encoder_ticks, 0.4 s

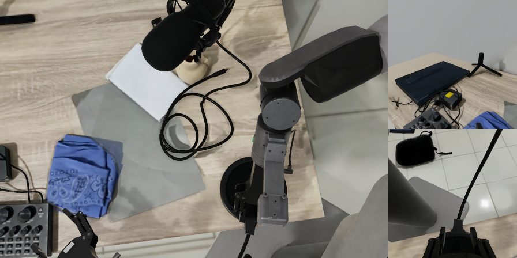R joints 27 47 -60 -120 1 26 66, 188 -2 63, -27 55 -79, 90 44 0, 41. L joints 22 9 -1 -119 -7 22 -6, 466 220 140, 95 -13 -28, -13 -99 0, 70. Camera 244 124 982, 14 -22 -97, -84 -54 0
2354,2586,1362,688,2057,2347,2797,41,2294,2147,2039,699,1970,2300,1982,70

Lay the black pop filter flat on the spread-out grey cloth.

2344,2550,1331,726,2028,2337,2770,39,2294,2147,2039,699,1970,2300,1982,70
